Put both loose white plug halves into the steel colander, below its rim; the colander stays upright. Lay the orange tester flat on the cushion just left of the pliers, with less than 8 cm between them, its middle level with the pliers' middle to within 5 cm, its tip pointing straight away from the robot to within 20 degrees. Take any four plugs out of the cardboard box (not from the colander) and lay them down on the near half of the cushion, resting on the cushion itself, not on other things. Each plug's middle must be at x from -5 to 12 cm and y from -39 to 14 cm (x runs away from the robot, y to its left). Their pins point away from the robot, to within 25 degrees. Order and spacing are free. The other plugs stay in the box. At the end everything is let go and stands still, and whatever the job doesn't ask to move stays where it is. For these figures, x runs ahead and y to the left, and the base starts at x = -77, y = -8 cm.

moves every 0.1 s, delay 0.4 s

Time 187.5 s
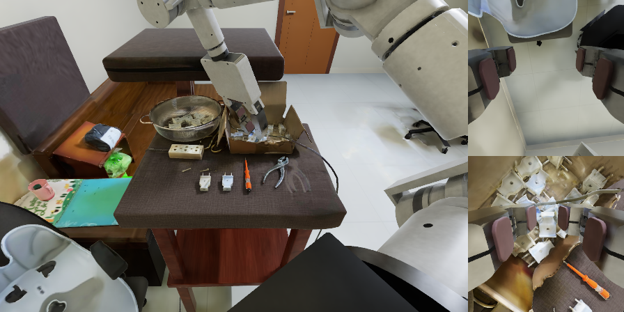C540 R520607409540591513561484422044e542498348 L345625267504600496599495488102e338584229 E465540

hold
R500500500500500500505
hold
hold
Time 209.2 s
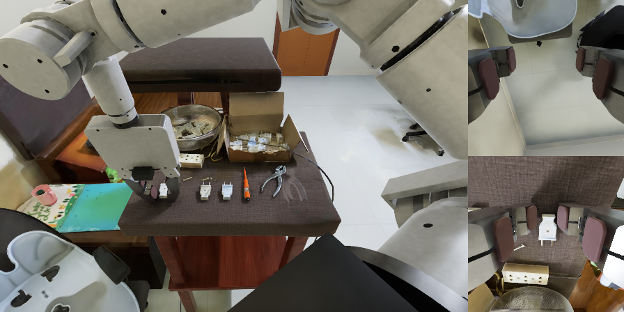C540 R445626351500599516400500500046e521496320 L342636261504600496599495490102e336592220 E465540

R500484500
R500469500
R499457500
R500451501
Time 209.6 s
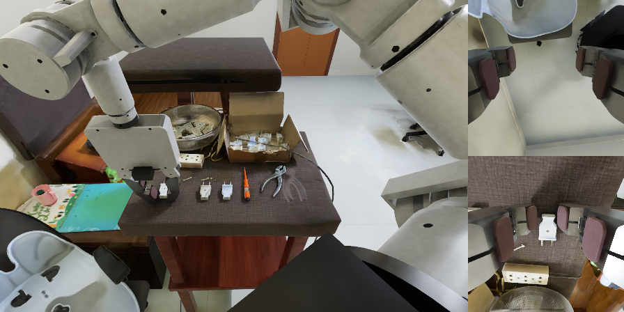C540 R445626351500599516400500500044e522495320 L342636261504600496599495490102e336592220 E465540

R507452506
R515455510499501500505
R531468519497506499507
R543482527495510499506
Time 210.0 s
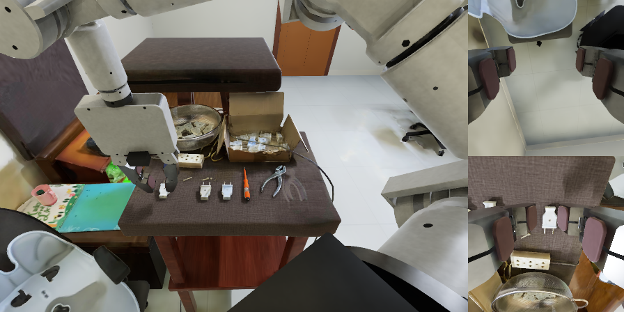C540 R446613351501599516400501500043e524493319 L342636261504600496599495490102e336592220 E465540

R550492532495511498506
R550498534495510498509
R549501537495509498505
R548501538496510498507
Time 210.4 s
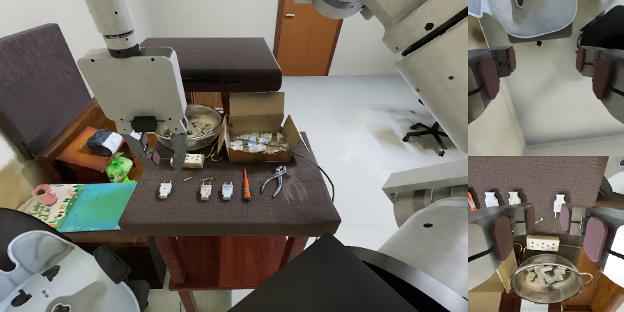C540 R458596358503599512400502507048e532489323 L342636261504600496599495490102e336592220 E465540

R546501540496510498507e517504521
R545501542495510497507e510508521
R544501544496510497510
R541503544496510497513
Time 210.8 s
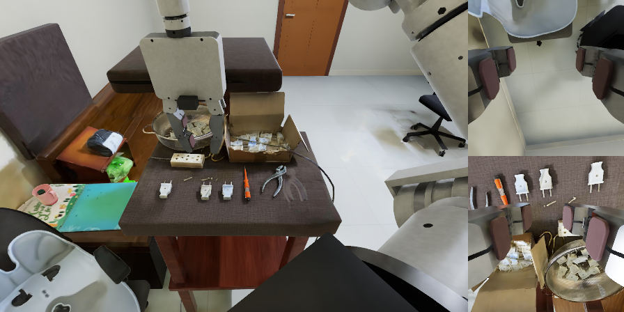C540 R479596373507600504403506522059e543488334 L342636261504600496599495490102e336592220 E465540

R539507541496510497500
R537512537496510497500
R528522524497506498500
R519531512e510505511
